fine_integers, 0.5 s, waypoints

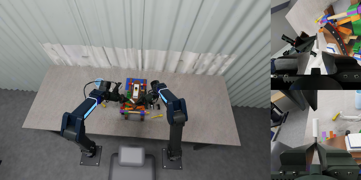R 325 -19 214, -24 80 -55, 93 2 -38, 5. L 328 50 270, 15 -79 -60, 48 59 -66, 30. Camera -82 -27 1173, 47 2 -88, 4 -100 0
32454,-1901,21417,-16801,-14007,-4702,508,32820,5043,26984,5383,24755,-11727,3011

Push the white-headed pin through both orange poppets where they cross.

32360,-1806,21443,-16756,-14056,-4680,0,33421,2269,24751,5279,24749,-11692,3104
